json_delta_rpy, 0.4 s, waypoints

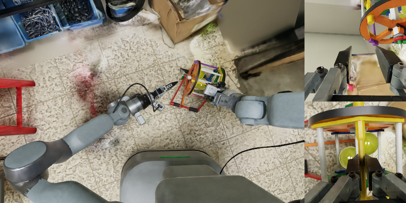R 412 -142 298, 44 14 -89, 88 -25 40, 8. L 411 24 326, 48 -87 -9, -12 4 -99, 34. Camera 293 200 1105, 5 -9 -100, -1 -100 9

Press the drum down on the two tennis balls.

{"right": {"position": {"x": -0.3, "y": 0.8, "z": -0.6}, "rotation": {"roll": -0.2, "pitch": -0.5, "yaw": 0.1}, "grip": 0.00}, "left": {"position": {"x": -5.0, "y": -33.7, "z": -12.7}, "rotation": {"roll": -0.1, "pitch": 0.4, "yaw": -0.1}, "grip": 0.34}}
